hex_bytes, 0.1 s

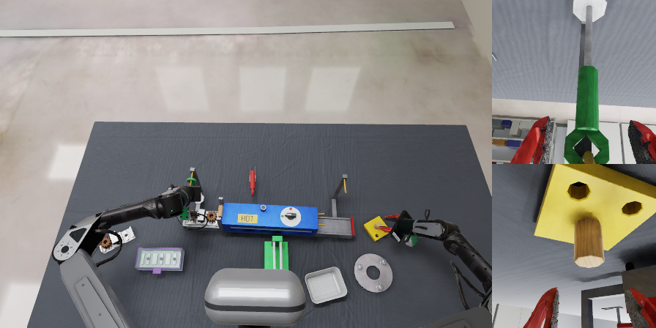R 485 1183 387, -44 82 37, -63 1 -77, 42. L -224 1052 476, 4 82 58, -100 3 3, 45. Camera 1261, -2 88 48, 100 2 0

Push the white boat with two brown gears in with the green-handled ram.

8008008008008008008757F17FF8047FA8018217C0
